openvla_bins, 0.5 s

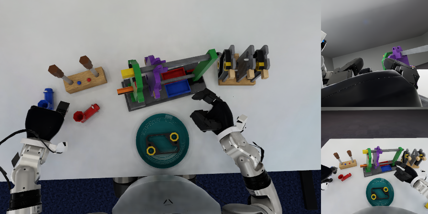R 90 -5 527, -83 -30 -47, 6 -88 46, 41, tips -14 56 126, -15 105 123, -48 41 56. L -312 34 622, -19 -10 98, 49 -87 1, 39, tips 10 53 125, 11 100 132, 47 35 55. Camera 692, 1 -20 -98

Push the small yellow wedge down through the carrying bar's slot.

160 152 137 154 181 86 128 128 128 128 128 128 128 128 128 128 120 137 141 111 114 128 124 128 128 128 128 128 128 128 128 128
